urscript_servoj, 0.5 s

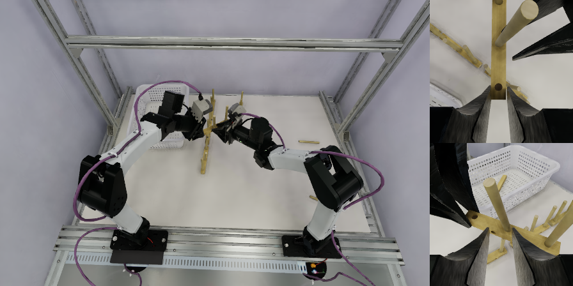R joints 35 102 54 46 -22 1, 381 42 206, 54 84 -3, 84 -54 -3, 26. L joints -21 89 72 -27 28 24, 366 100 193, 43 -65 -62, -83 -55 0, 18. Camera -181 15 928, 56 3 -83, 4 -100 -1
servoj([0.6152, 1.7764, 0.9351, 0.8035, -0.3796, 0.0090]) # right
rq_move(176) # right
servoj([-0.3607, 1.5553, 1.2631, -0.4671, 0.4883, 0.4227]) # left
rq_move(202) # left

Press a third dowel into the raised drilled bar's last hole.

servoj([0.4564, 1.5390, 0.8127, 0.5660, -0.5536, -0.0973]) # right
servoj([-0.3606, 1.5518, 1.2576, -0.4726, 0.4905, 0.4197]) # left
rq_move(255) # left
